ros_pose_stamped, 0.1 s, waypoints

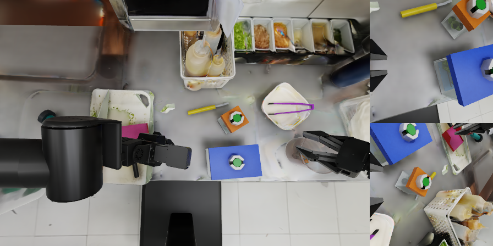R 310 -342 211, 38 66 -64, 86 -51 0, 36. L 292 39 143, 1 -40 -92, -99 13 -7, 14. Camera 293 -6 707, 14 -1 -99, 0 -100 1
right_pose: {position: {x: 0.3098, y: -0.3417, z: 0.2110}, orientation: {x: -0.787, y: -0.450, z: -0.365, w: 0.211}}
right_gripper: {position: 0.0359}
left_pose: {position: {x: 0.2919, y: 0.0386, z: 0.1432}, orientation: {x: 0.640, y: -0.741, z: 0.158, w: 0.127}}
left_gripper: {position: 0.0143}

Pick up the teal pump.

right_pose: {position: {x: 0.3096, y: -0.3424, z: 0.2109}, orientation: {x: -0.787, y: -0.450, z: -0.365, w: 0.211}}
right_gripper: {position: 0.0364}
left_pose: {position: {x: 0.2952, y: 0.0586, z: 0.1390}, orientation: {x: 0.635, y: -0.749, z: 0.150, w: 0.116}}
left_gripper: {position: 0.0230}
